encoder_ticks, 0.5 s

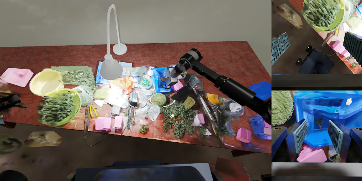R joints -4 70 -59 74 69 -52, 624 -205 119, 36 3 -93, 93 6 36, 37. L joints -54 -2 -111 77 -125 117, 297 489 419, 29 1 -96, 62 -77 18, 84. Camera 65 18 946, 52 -2 -85, -4 -100 0
1998,2844,1376,2892,2838,1459,37,1433,2022,783,2924,624,3382,84

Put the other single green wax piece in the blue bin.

2039,2944,1342,2940,2965,1646,38,1433,2022,783,2924,624,3382,84
